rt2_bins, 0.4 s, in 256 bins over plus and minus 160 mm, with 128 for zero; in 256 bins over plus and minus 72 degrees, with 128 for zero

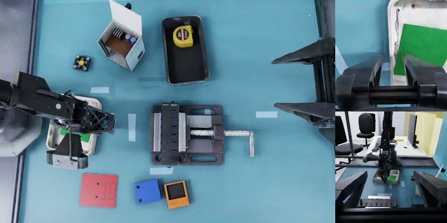R 2 -181 322, 0 100 3, 100 0 3, 70. L -18 227 32, 0 -1 -100, 14 99 -1, 27. Camera -152 4 806, 22 3 -98, 0 -100 -3

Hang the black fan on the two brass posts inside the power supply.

0 128 128 128 128 128 128 1 134 131 156 128 130 140 153
